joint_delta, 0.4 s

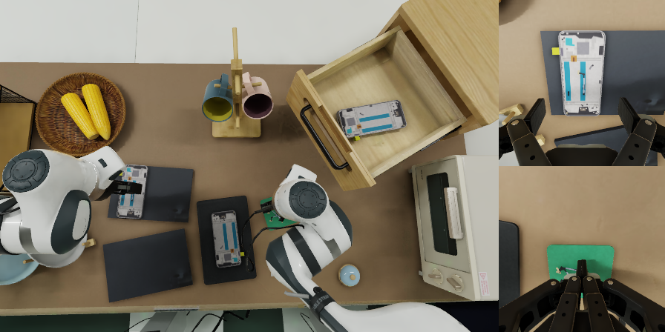R joints 18 13 13 -122 -3 135 16, 488 -90 36, 1 1 -100, 29 -96 -1, 1. L joints -12 1 5 -125 0 125 2, 531 361 99, -1 0 -100, -9 -100 0, 88. Camera 468 28 873, 16 -4 -99, -2 -100 3

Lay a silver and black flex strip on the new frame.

R570509523556494441659499
